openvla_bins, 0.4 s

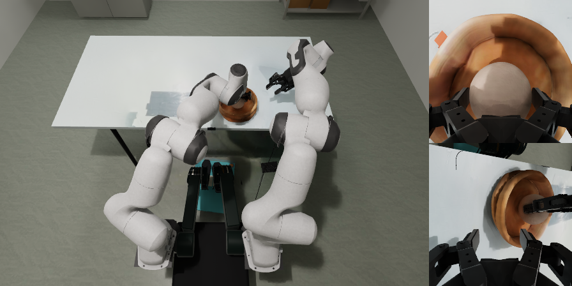R 312 -287 1226, -56 40 72, -83 -29 -48, 58. L 131 -244 1293, 9 21 97, 99 9 -11, 85. Camera 1088, -1 -48 -87

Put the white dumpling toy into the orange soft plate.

128 128 128 128 128 128 174 124 114 82 128 128 128 255
